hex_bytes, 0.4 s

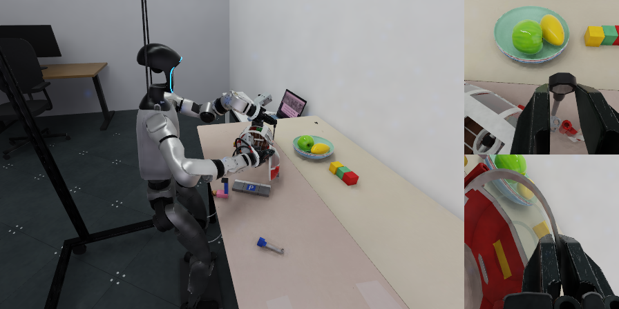R 151 454 746, 80 10 59, 42 -80 -44, 3. L 167 385 875, 84 51 19, 26 -7 -96, 19. Camera 587, 0 53 85, 100 0 0

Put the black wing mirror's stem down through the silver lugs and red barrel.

8607B682B7DC7F681AFFF8038057FC800800800FFF
